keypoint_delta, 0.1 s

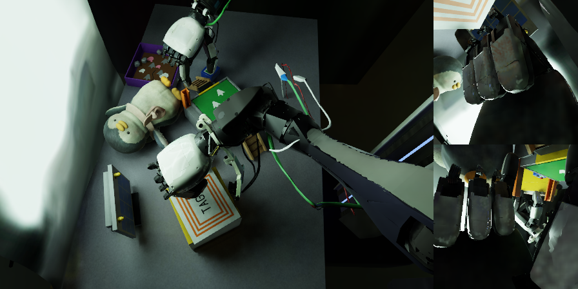R -49 600 524, 41 72 -56, 79 2 61, 58, tips 40 114 71, 44 31 77, 24 75 5, 38 73 -10, 51 70 -25. L -63 580 220, -28 86 42, -84 -1 -55, 49, tips 34 -106 77, 36 -32 80, 22 -73 12, 37 -72 -1, 51 -71 -14. Camera 678, 0 89 46, 100 0 0

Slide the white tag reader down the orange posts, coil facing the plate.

R500500500495500496505500504t500500500i500500500 L509500482504500502496500497t500499500i500501500
